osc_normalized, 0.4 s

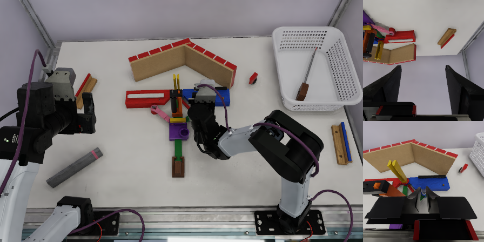R 388 -54 95, 99 -1 -16, -1 -100 -1, 15. L 227 284 252, 76 -7 -64, 9 100 0, 83. Camera -177 -14 929, 50 3 -87, 0 -100 -3

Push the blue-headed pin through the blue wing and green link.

[-0.001, -0.002, 0.000, 0.007, 0.006, 0.006, 1.00, 0.000, 0.000, 0.000, 0.000, 0.000, 0.000, -0.89]
